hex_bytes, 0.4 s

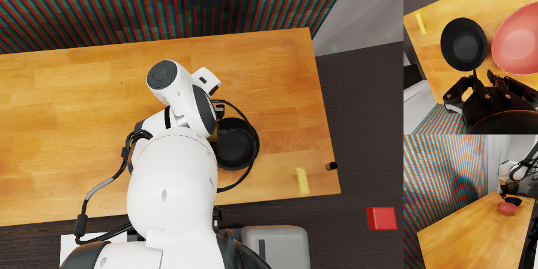R 19 908 265, 28 96 0, -96 28 2, 38. Camera 1012, 0 97 23, 100 0 0

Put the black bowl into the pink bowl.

84D7DE8737E793AC56917
